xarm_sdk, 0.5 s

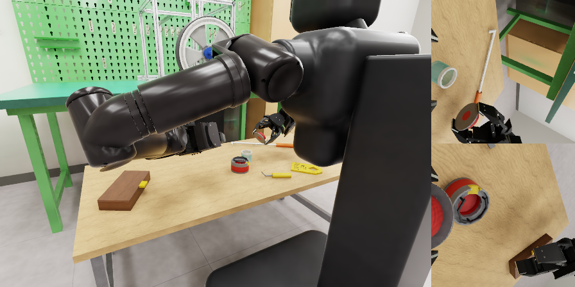R 439 -122 -192, -8 85 -53, 75 40 53, 67. L 417 111 -165, 50 -83 -23, -73 -56 39, 56. Camera -348 493 120, 85 -42 -33, -44 -90 0
right.set_servo_cartesian([438.9, -122.1, -192.0, 134.7, -41.5, 152.1])
right.set_gripper_position(510)
left.set_servo_cartesian([417.0, 111.4, -164.7, 121.0, -62.9, 3.1])
left.set_gripper_position(426)

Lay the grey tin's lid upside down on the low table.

right.set_servo_cartesian([452.4, -191.2, -246.4, 167.0, -12.6, 146.7])
right.set_gripper_position(407)
left.set_servo_cartesian([406.6, 197.9, -175.9, 199.2, -52.8, -66.2])
left.set_gripper_position(413)
